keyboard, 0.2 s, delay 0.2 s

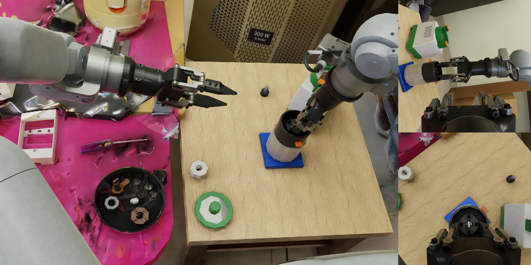R 310 758 490, -15 98 10, 54 0 84, 35. L 134 628 456, 98 19 -2, 18 -97 -14, 45. Camera 869, 12 85 51, 99 -14 0

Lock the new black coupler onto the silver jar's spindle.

R> d1 f2 s1 z15
